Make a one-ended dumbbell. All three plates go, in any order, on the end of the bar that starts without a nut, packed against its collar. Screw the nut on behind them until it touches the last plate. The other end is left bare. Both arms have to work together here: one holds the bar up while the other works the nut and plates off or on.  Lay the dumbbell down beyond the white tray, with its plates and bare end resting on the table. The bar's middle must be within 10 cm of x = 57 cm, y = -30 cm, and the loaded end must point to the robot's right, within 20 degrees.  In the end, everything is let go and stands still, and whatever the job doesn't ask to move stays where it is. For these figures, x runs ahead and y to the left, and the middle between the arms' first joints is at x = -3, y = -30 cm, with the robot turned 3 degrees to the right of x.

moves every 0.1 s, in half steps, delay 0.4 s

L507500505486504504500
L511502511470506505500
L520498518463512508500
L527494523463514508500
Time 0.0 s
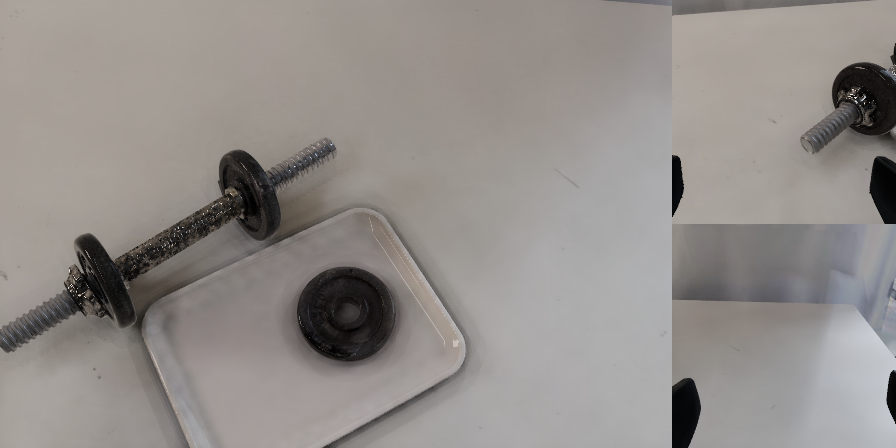C561 R574614268516513598598492485100 L419629283502542591599512492100

L535496528463518510500
L538498530463518510500
L541498538463520512500
L543498541465522514500
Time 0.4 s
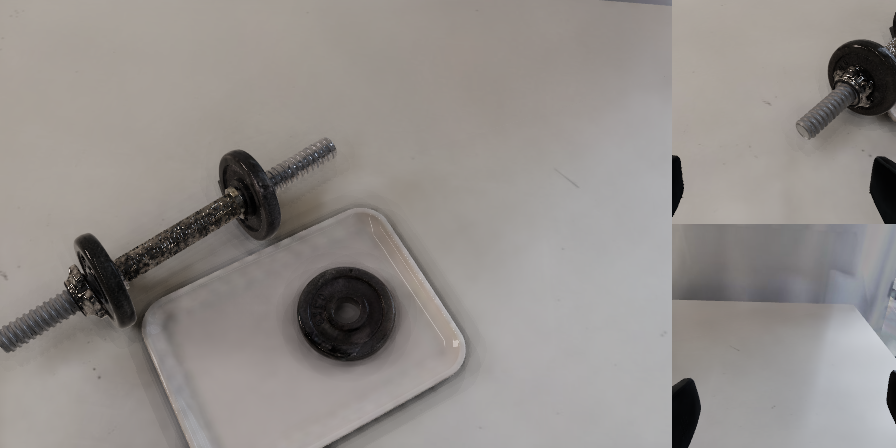C561 R574614268516513598598492485100 L422630285505558581598513484100

L552498548467526514500
L560500552467530514500
L565500555471530513500
L567500557473530511500
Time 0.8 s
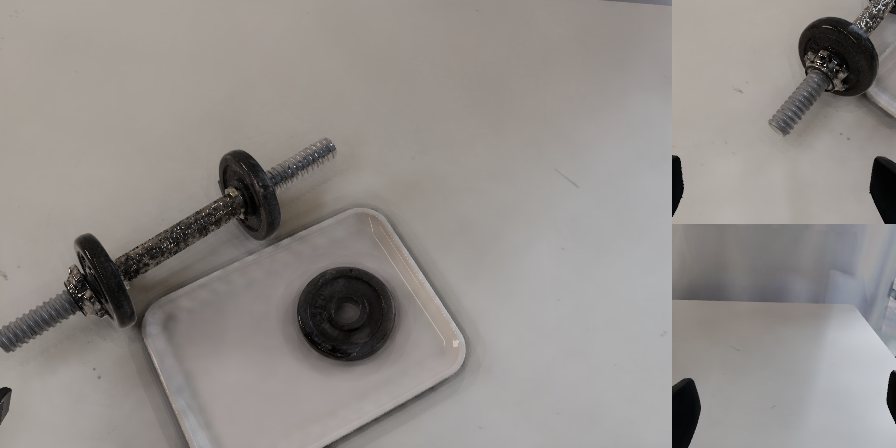C561 R574614268516513598598492485100 L428629291508575566594516470100

L553500542481524508500
L553500542485524506500
L558500546485526506500
L560500550485524506500
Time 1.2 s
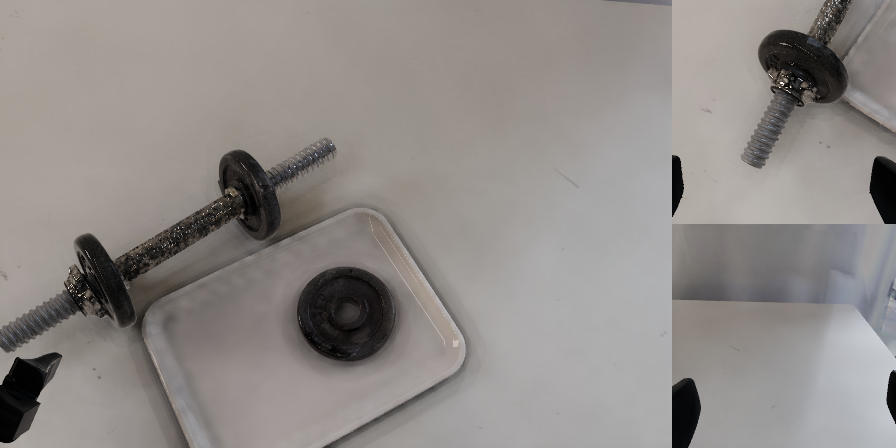C561 R574614268516513598598492485100 L437630300511586550586516452100

L564498551487526506500
L564500551489526505500
L562500549489524505500
L546500533492518503500
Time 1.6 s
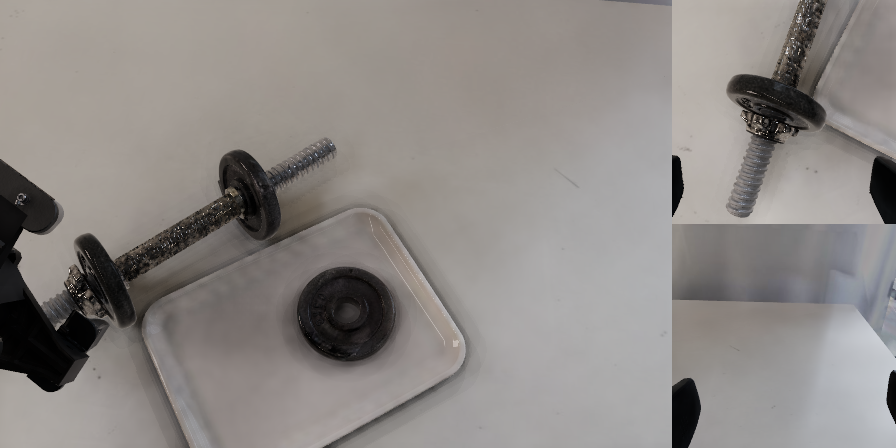C561 R574614268516513598598492485100 L446630309514590541578515440100

L539500526492514501500
L535500522494514501500
L535500522494514501500
L532500518496512500500
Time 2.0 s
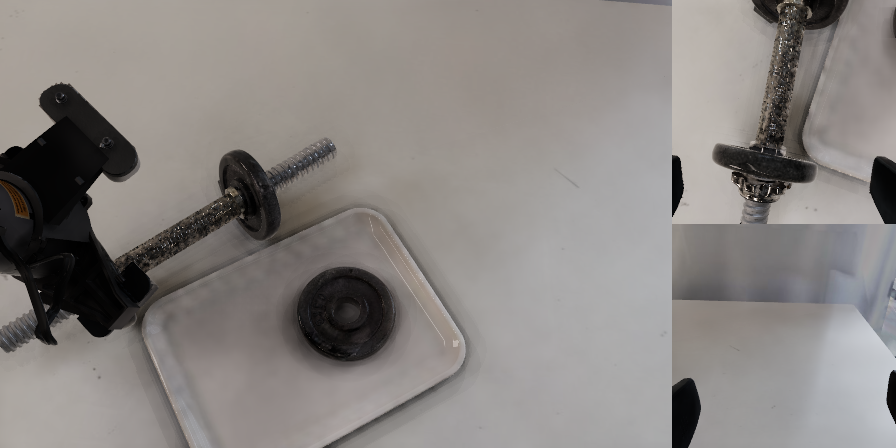C561 R574614268516513598598492485100 L454630318515593534569514429100

L528500515496510498500
L523500511496508498500
L521500510496508498500
L521498508496506500500
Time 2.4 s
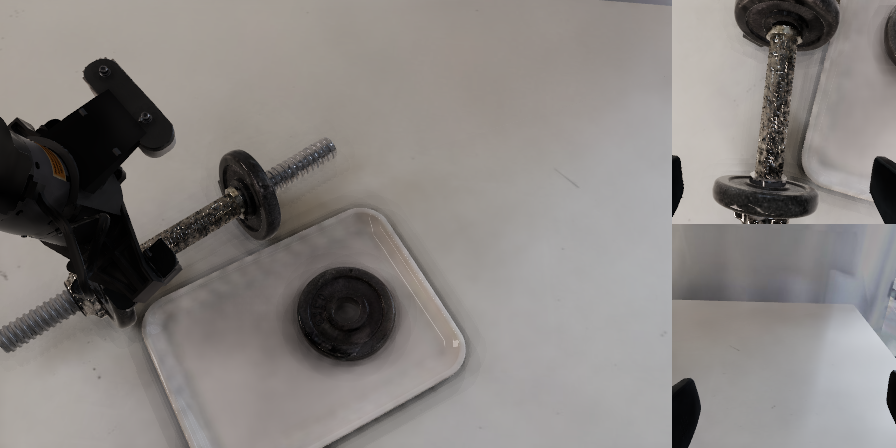C561 R574614268516513598598492485100 L459630322517594531565513425100

L521498508498506500500
L519498508498506500500
L515500504
L510500501
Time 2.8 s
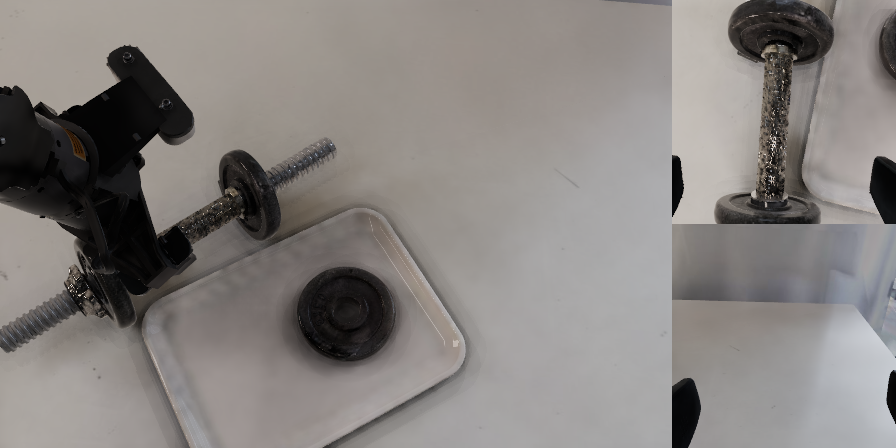C561 R574614268516513598598492485100 L461630324518594529562512422100

L508500497
L508500497
L508500497
L508500497
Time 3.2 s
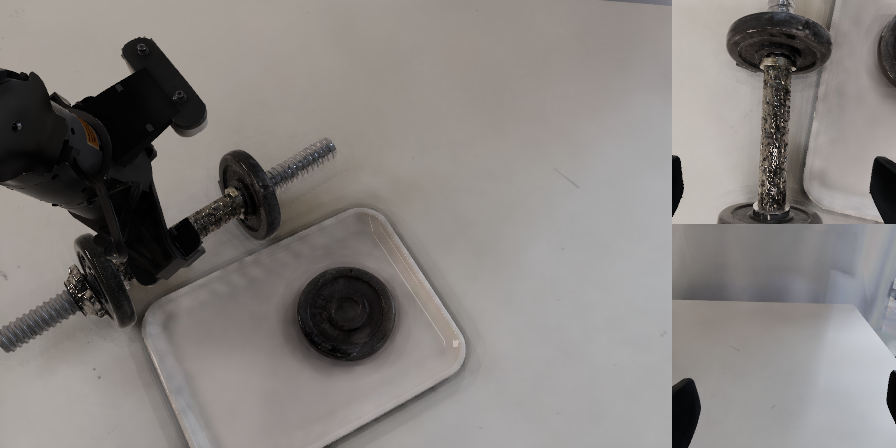C561 R574614268516513598598492485100 L463630325518594529561512421100

L506500497
L504500500
L504498500
hold
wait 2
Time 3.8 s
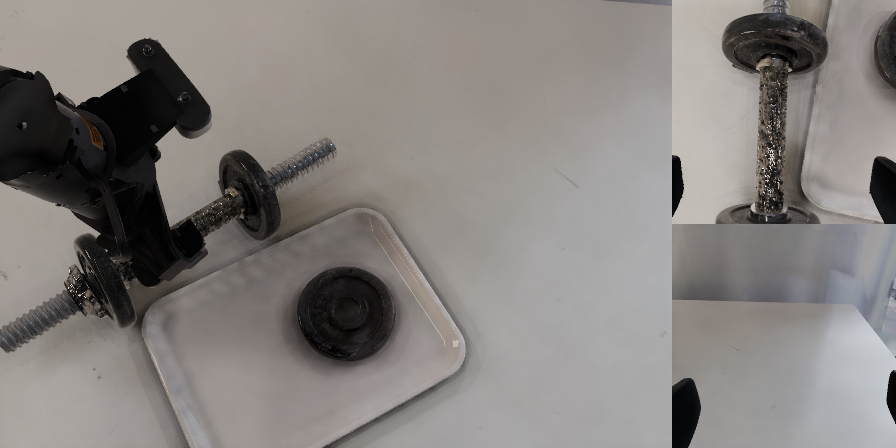C561 R574614268516513598598492485100 L463630325518594528560512421100

hold
L497530506493500509462
L493560511488500517462
L489560511488500517477
L485566512488500519500
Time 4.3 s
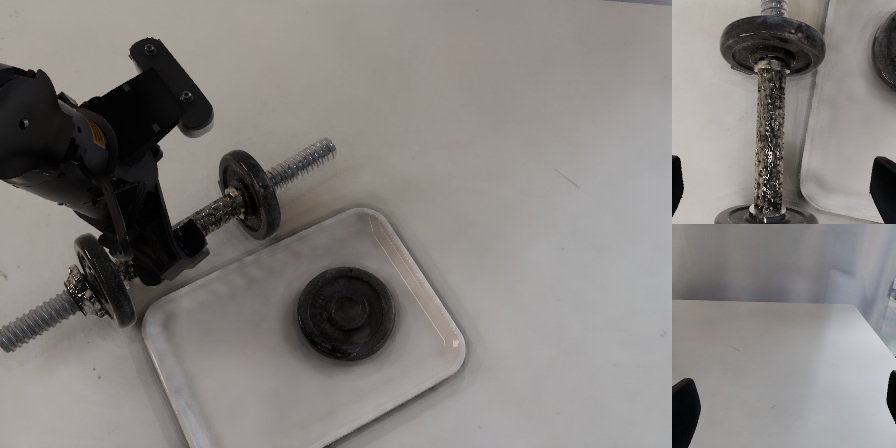C561 R574614268516513598598492485100 L464630325519594528560512421100

L486564516488500521500
L489554513490500519500
L491548511494500515488
L493540509497500508488
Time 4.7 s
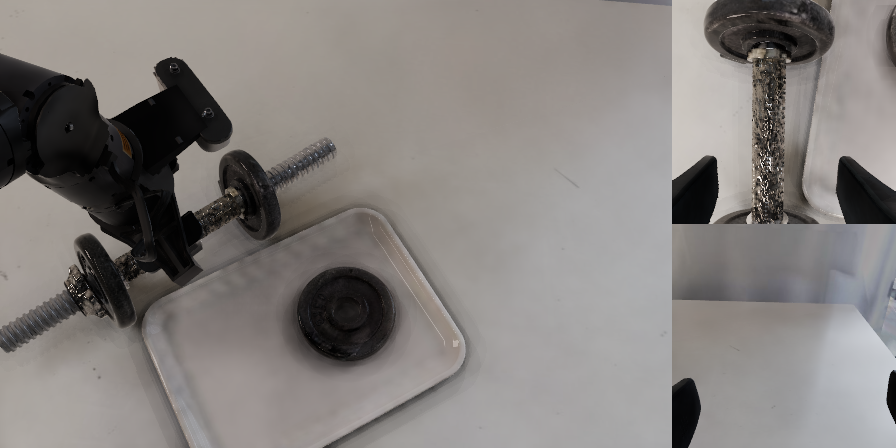C561 R574614268516513598598492485100 L463640326511597521558511419063

L495536509499498506494
L497526510
L497522510
L499518510
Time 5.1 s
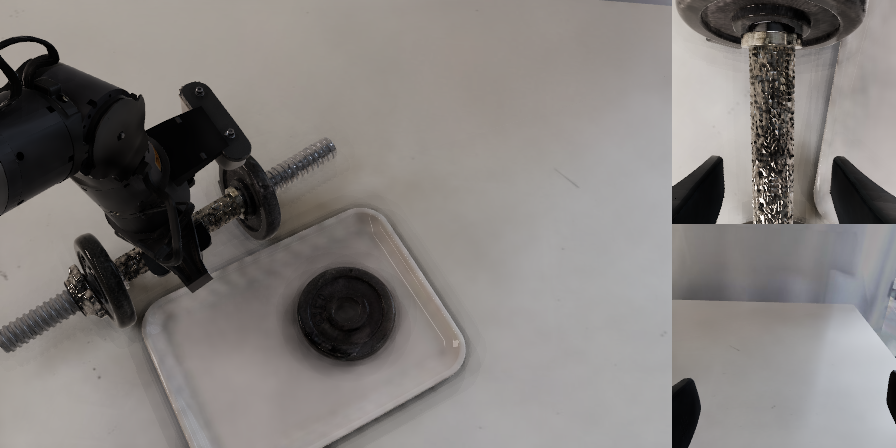C561 R574614268516513598598492485100 L462649328503599515557511418052

L499518510
L497520508
L497520506
L497520506
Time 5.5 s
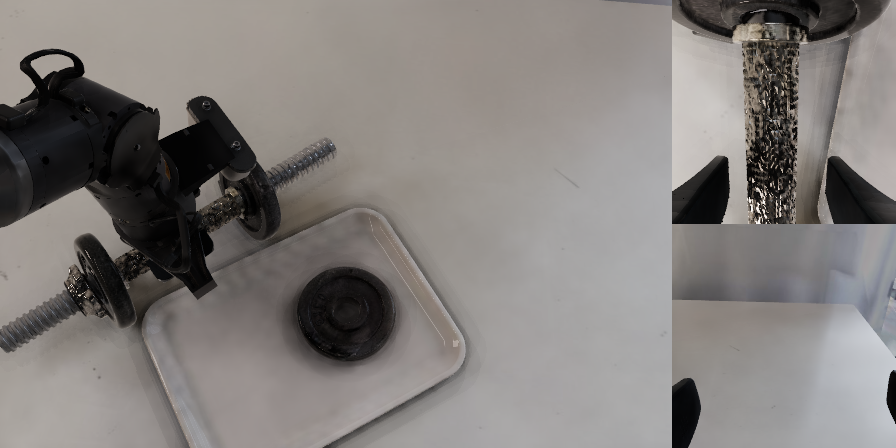C561 R574614268516513598598492485100 L462653329502599514557511419051

L494516503
L494512501
L494508501
L494506501
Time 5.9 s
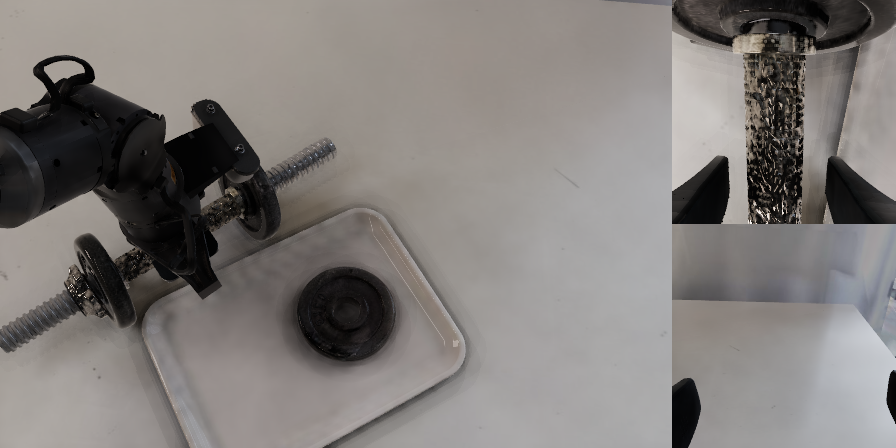C561 R574614268516513598598492485100 L463655330502599515557511419051

L494506499
L494504499
L494504501
L496502500
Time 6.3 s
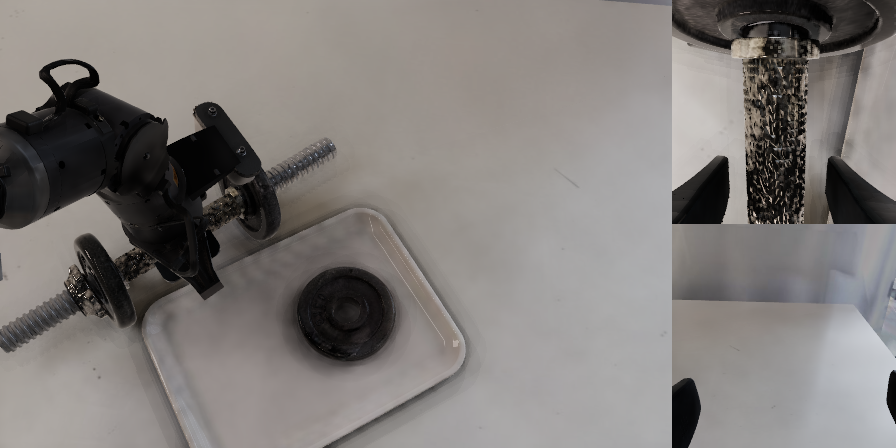C561 R574614268516513598598492485100 L463656330502599515557511419051

hold
hold
hold
hold
L498498500500500500460
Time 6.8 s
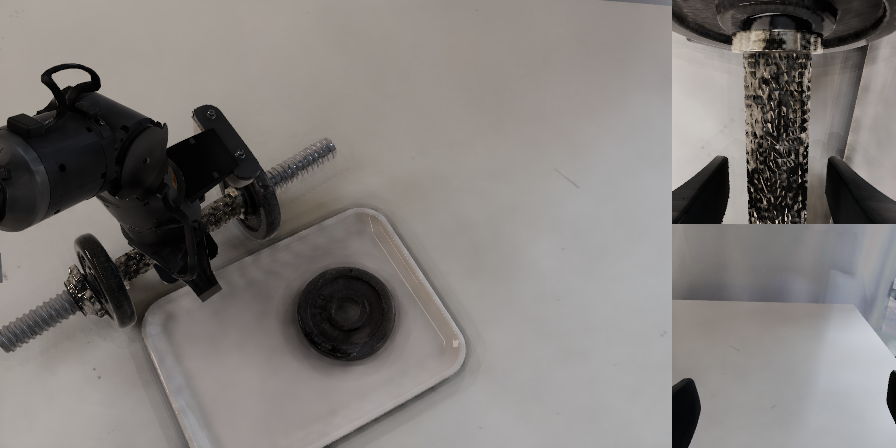C561 R574614268516513598598492485100 L462657330501599515557512419051

L500498500500500500460
L500500500500500500465
L500500500500500500478
L500500500500500500478
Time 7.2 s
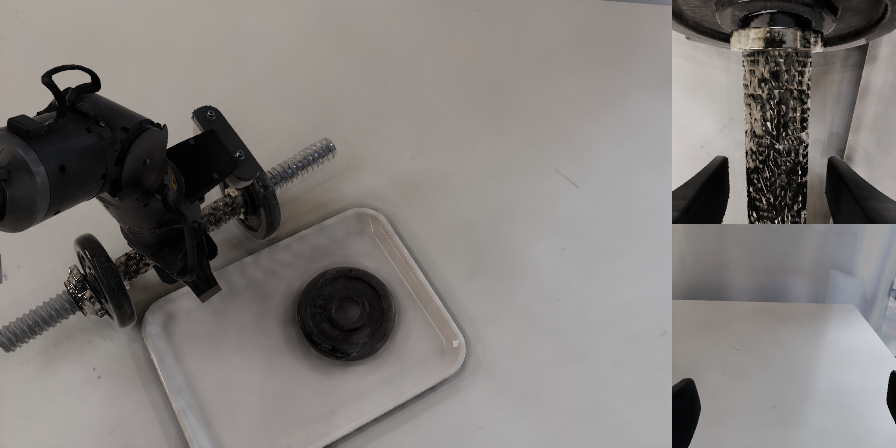C561 R574614268516513598598492485100 L462657330501599515557512419036

L500500500500500500478
hold
hold
L500494500
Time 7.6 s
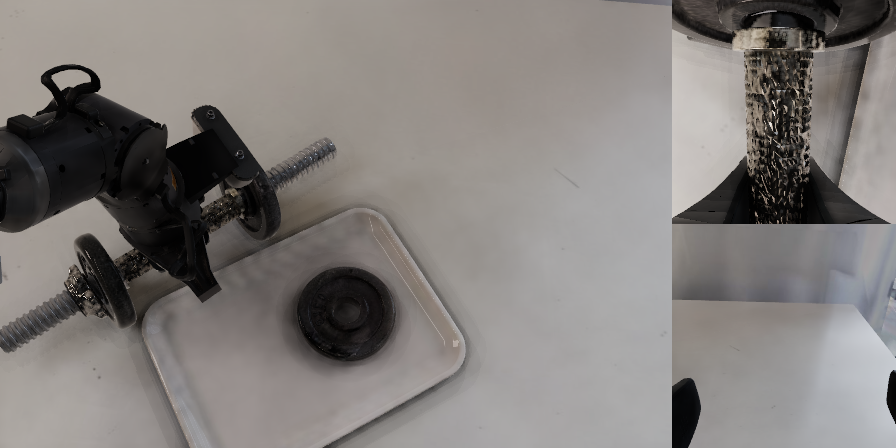C561 R574614268516513598598492485100 L462657330501599516557512419023

L500488502502500498490
L502476504504500496490
L505464506507500493490
L505452507509502491490
L507440509511502489490
L510436513513502488490
L512432519515502488490
L515432522517502490490
L517432526517502490490
L517434528517502490490
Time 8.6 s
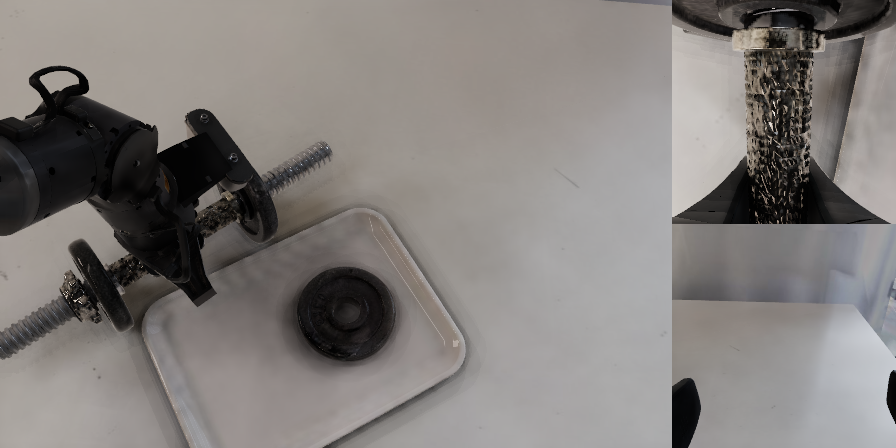C561 R574614268516513598598492485100 L461657328503599514558510419023

L519434528517502490490
L520432530519502490490
L518432530519502490490
L517438528517500490490
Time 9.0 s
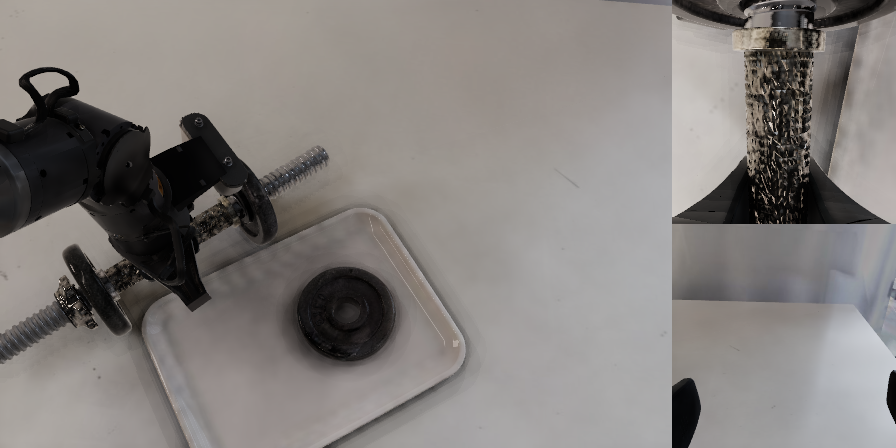C561 R574614268516513598598492485100 L460657327503599513558509419023

L518440530517502492490
L518446532519500492490
L518448536519500492490
L516454534517500492490
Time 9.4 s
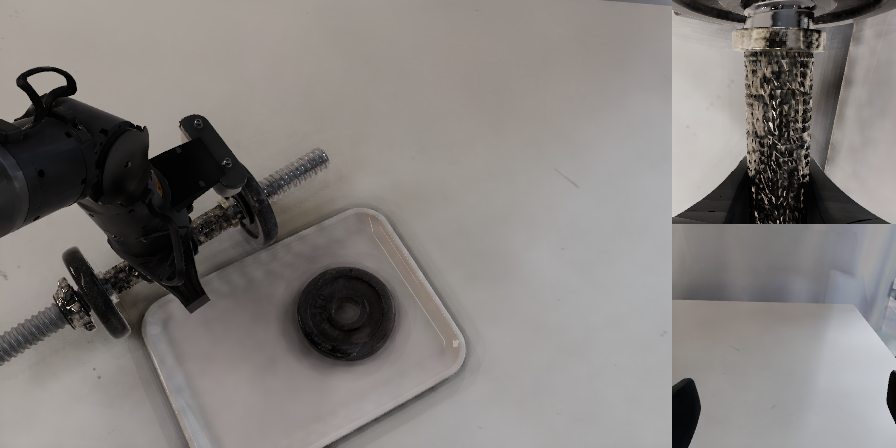C561 R574614268516513598598492485100 L460656326503599512557508419023

L513466529513500494490
L508482519510500497490
L503496510
L500502504
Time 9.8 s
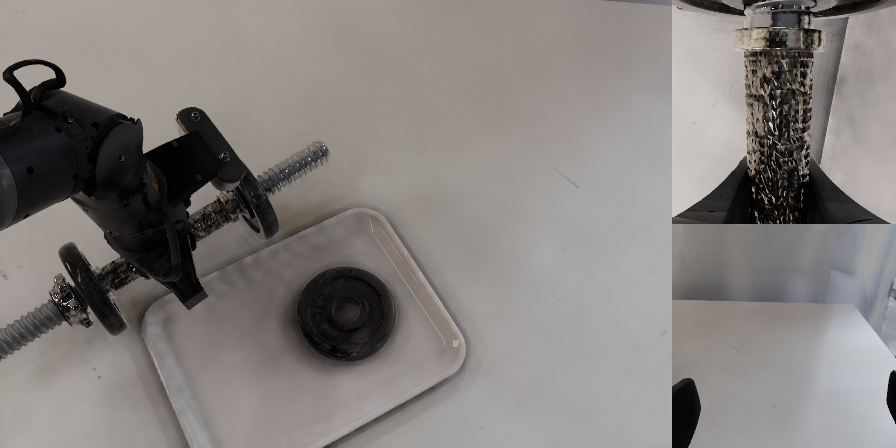C561 R574614268516513598598492485100 L461652328505599515558510419023

hold
hold
hold
R481502508489490507500 L482504502498486496490
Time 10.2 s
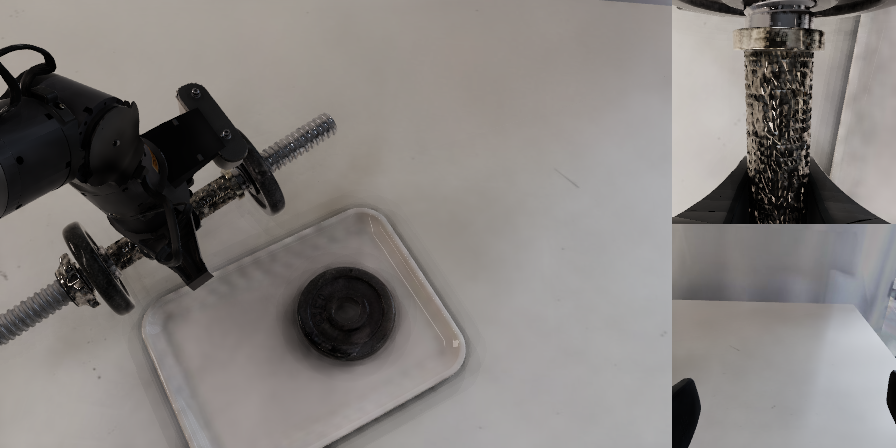C561 R574614268516513598598492485100 L462649330507598519558512419023

R462506516479480512500 L464504504495472491490
R446506522472474517500 L452504503492460487490
R440502525468472518500 L444502504492452487490
R438502525466472518500 L448500502492452487490
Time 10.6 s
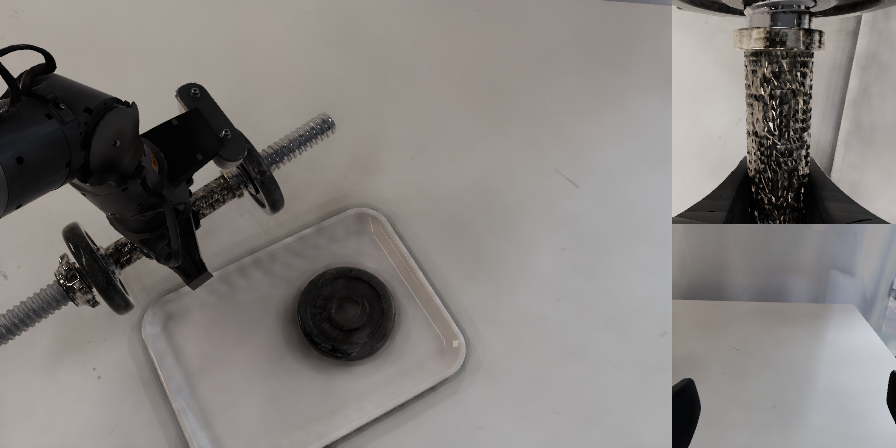C561 R574614268516515598599492485100 L462649330506598519558512420023

R436504525466472518500 L456498501494452485490
R433506528464472518500 L464498500494454485490
R431506528464474518500 L468498500494454483490
R427504530464474516500 L470500499494454483490
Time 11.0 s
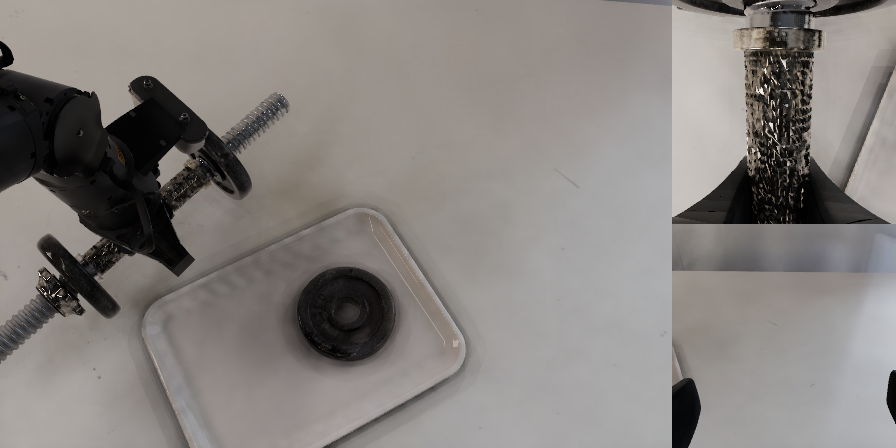C561 R565616272498532595600501501100 L453651331507598517576506435023

R423504531464474516500 L470500499494452483490
R417506532462474516500 L472500499494452485490
R413506532462474516500 L474502499494454485490
R438504523475482511500 L486500498497468488490
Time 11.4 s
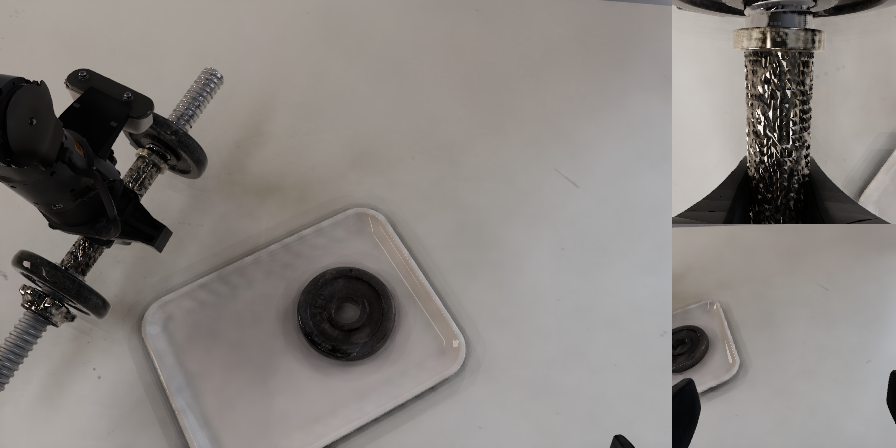C561 R554617276481550585598513514100 L447650332509598517590499457023

R438504523477484511500 L490502499496470486490
R430506526473484513500 L492502499496468486490
R434504524475486513500 L494502499496472486490
R430502526475486513500 L494502499494468487490
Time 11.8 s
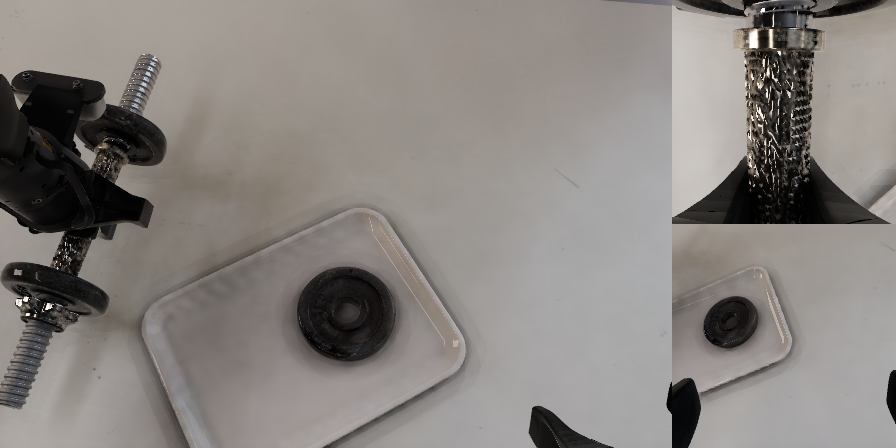C561 R542618281466564570594525522100 L442651333510598517598493480023

R425506527473486513500 L492502499494466487490
R425504527475486513500 L494502497496468486490
R423504527476488515500 L496504496496468486490
R419504529474488517500 L496504498496468486490
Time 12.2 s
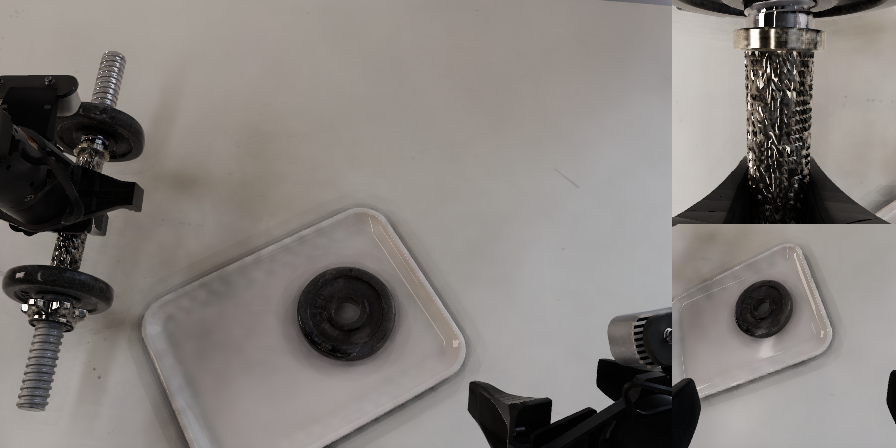C561 R532620285458570557591534524100 L440651333512598518599489494023

R415504530474488519500 L498504498496468486490
R413504530474486519500 L498504498496466484490
R411504530476486519500 L500504500496466484490
R411504530478486519500 L500504500496466484490
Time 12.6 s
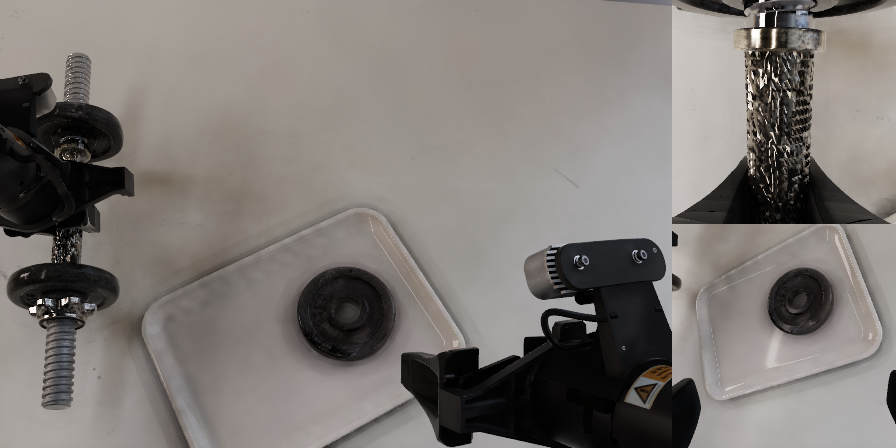C561 R520621291449574544586544525100 L438652333513597518598485511023

R438502517485490512500 L502502498497476488490
R438502517485490514500 L504504498497476488490
R428502520484488516500 L504504498497474488490
R415504528480488520500 L504504498496470486490
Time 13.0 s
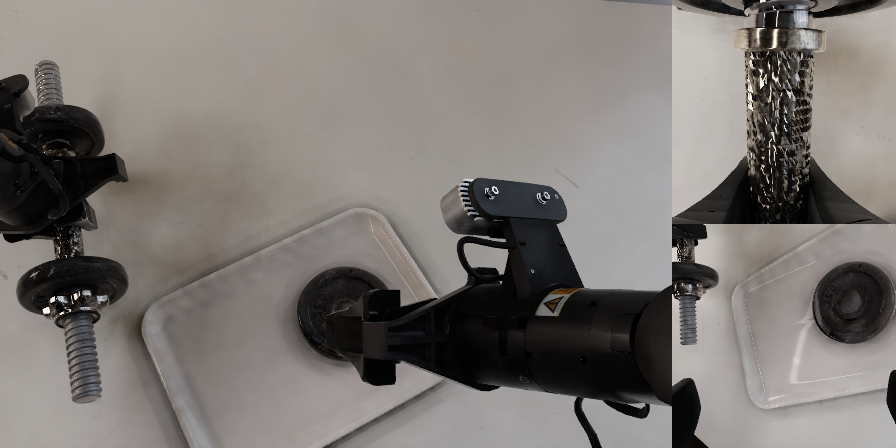C561 R507622297440574531580556522100 L437652334515597519594480528023

R437502515485490514500 L504504498499476488490
R437500515488490515500 L506504499498476486490
R428500520486488518500 L506504499498474486490
R420500525486488520500 L506502501498472484490
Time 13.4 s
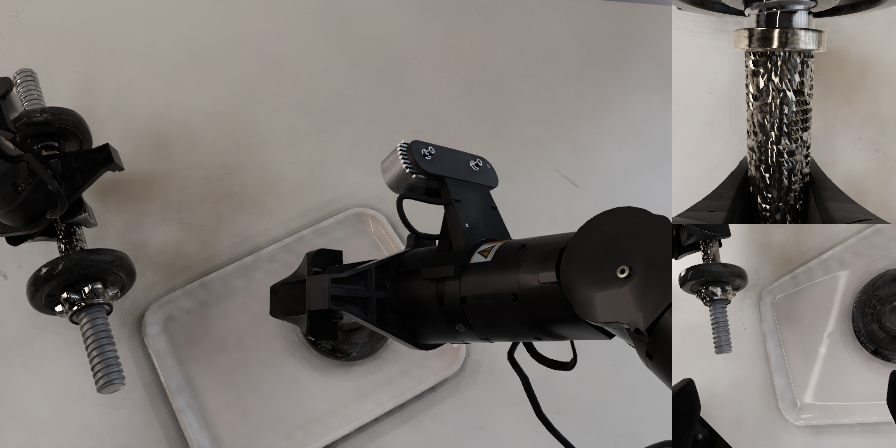C561 R496624302433571523574564520100 L437652334516597520589477540023

R437500515488490515500 L506502501498476486490
R447498510492490515500 L506502501499478488490
R451496510493490513500 L506502499501480490490
R453496509493490513500 L506502499501482490490
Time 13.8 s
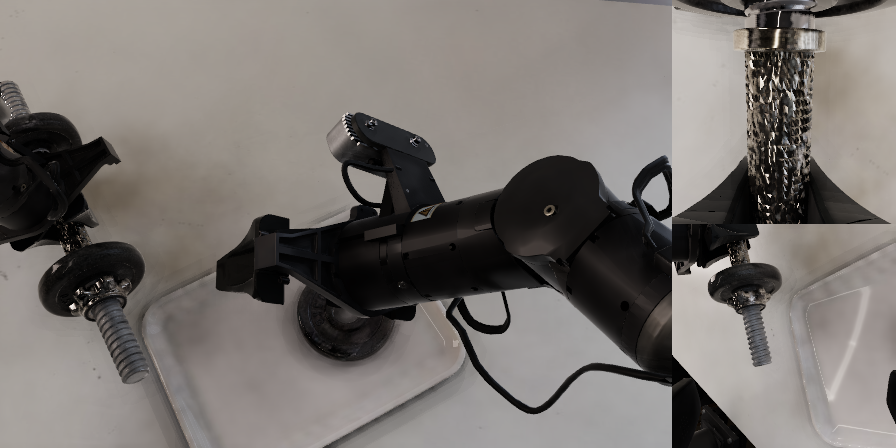C561 R486625307427566515568571517100 L437653334517596522582474550023

R458496505493492511500 L508502499499484490490
R464496502495492511500 L508500499499486490490
R470496501495494509500 L508498501499488492490
R472496501497494508500 L508500501501490492490
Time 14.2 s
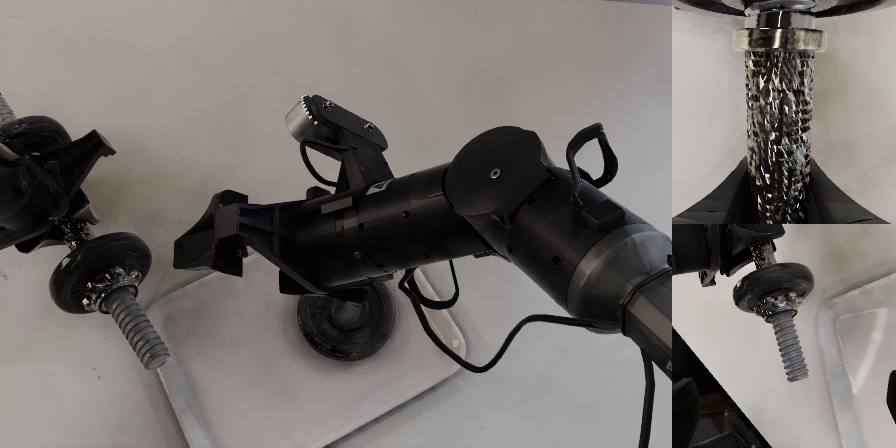C561 R479626310422562510563576516100 L437654334518595523576471558023

R474496499497494508500 L506500501501490492490
R474494499497494508500 L506500499501490494490
R474494499497492506500 L506500499499490494490
R479494496499494506500 L506500499499492494490
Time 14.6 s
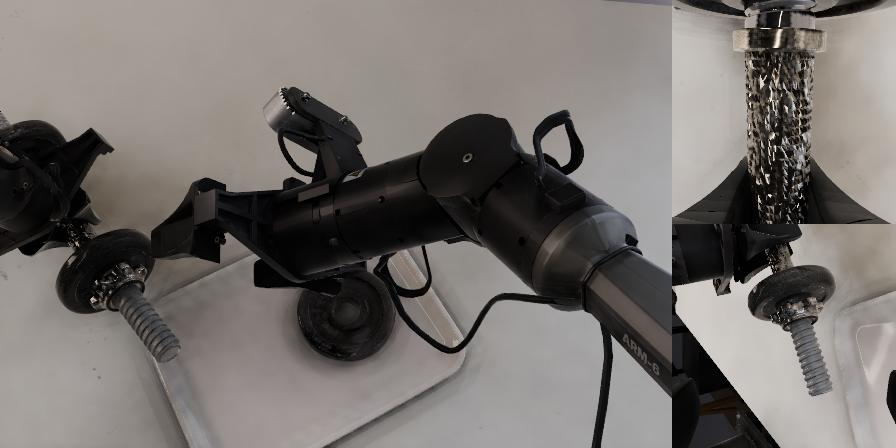C561 R475626312420559508560579515100 L438654334519595524572470562023

R485494494498494504500 L506498499501494494490
R489494493 L506498499
R491494493 L506498499
R491496493 L506498499
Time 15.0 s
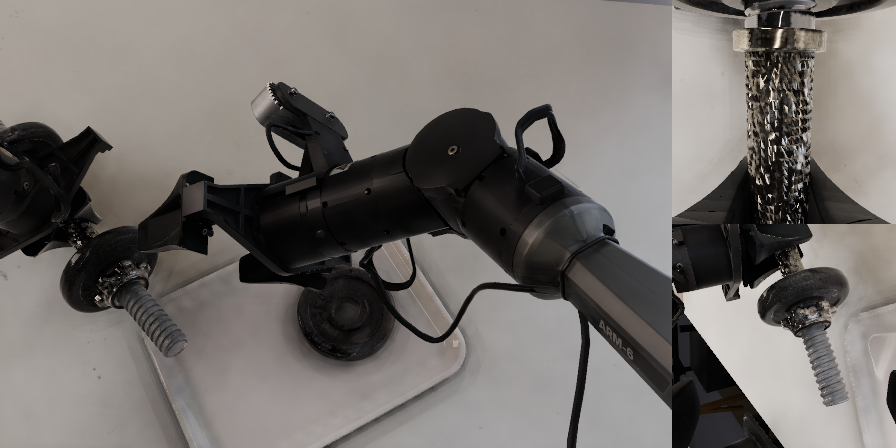C561 R472626313418557506558580514100 L438654334519595524570469565023

R493496493
R493496493
R495496494
R498498498
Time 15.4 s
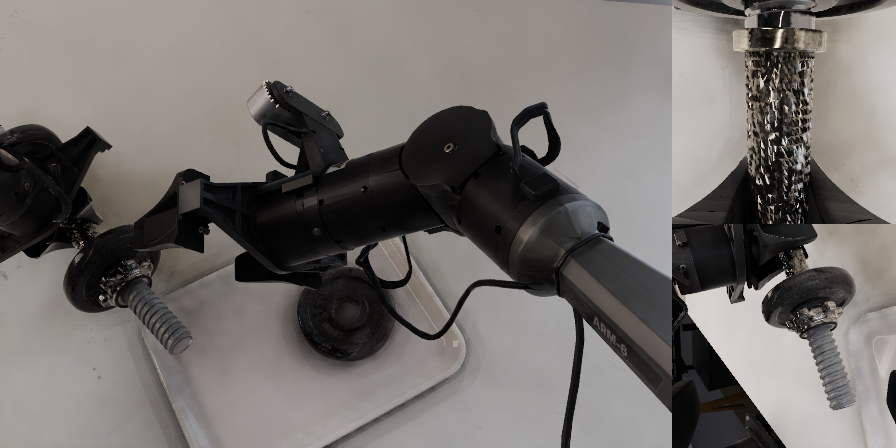C561 R472626313418557505557581514100 L438654334521595525568468566023

hold
hold
hold
L502496498493500493490
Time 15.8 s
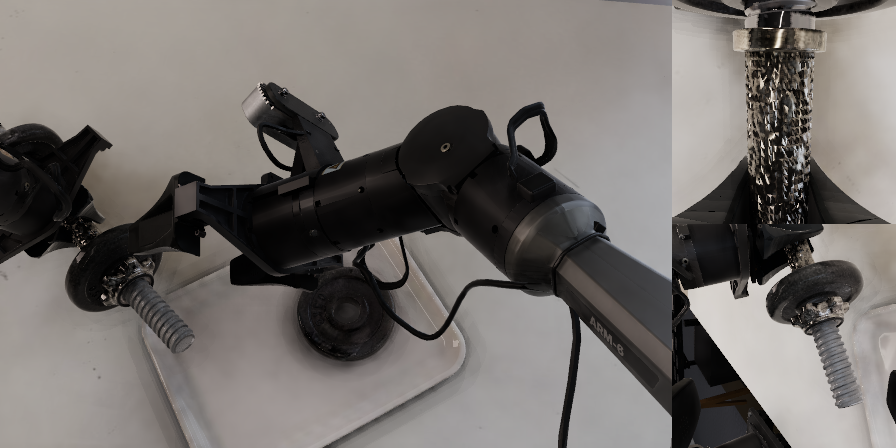C561 R471626312418556504556581515100 L439654334521594526568467566023

L502494498488498485490
L504490496484496480490
L506490495481496476490
L509492493479496474490
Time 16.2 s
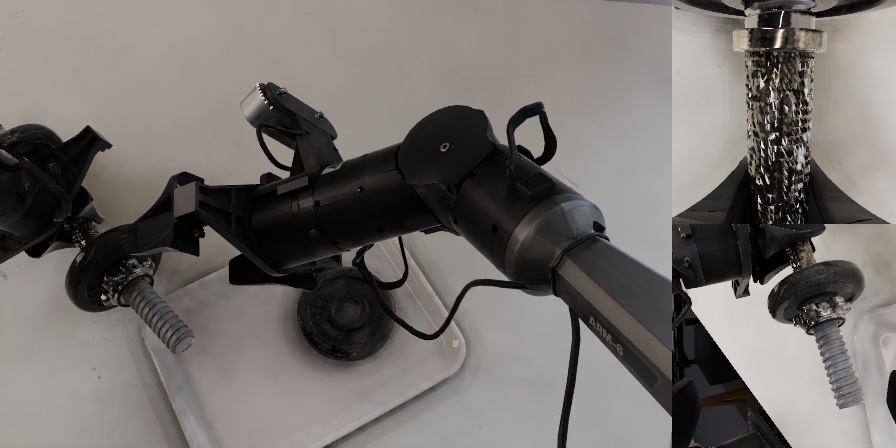C561 R471626312417556504556581515100 L439654334522594525567467566023

L511494491477496474490
L514494484475498473490
L518494480473498471490
L518496478477500476490
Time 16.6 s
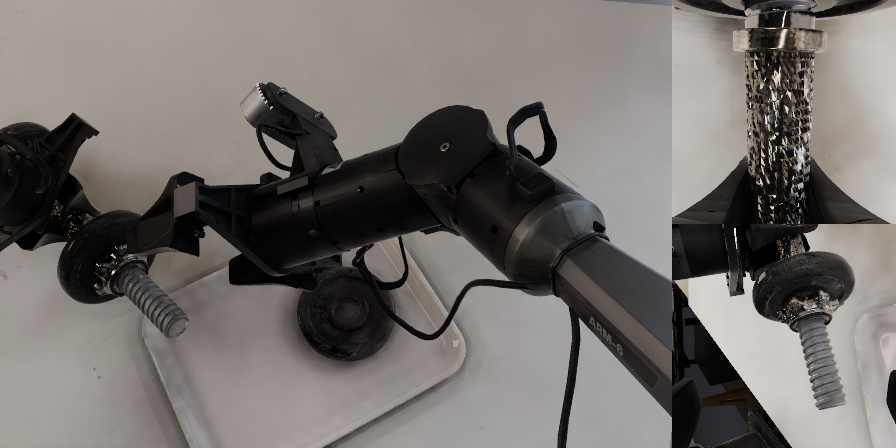C561 R471626312417556504556581515100 L438651335531593521562464570023

L520498478482502484490
L520502478485504488490
L519504476485504488490
L519506476485502490490
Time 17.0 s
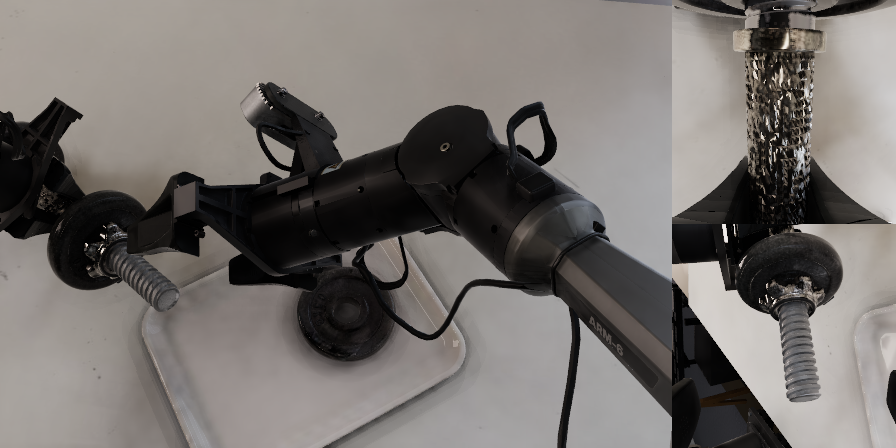C561 R471626312417556504556581515100 L438650336539591516556463574023

L519506474485502490490
L519506476485502490490
L515508476487502491490
L510508479489502495490
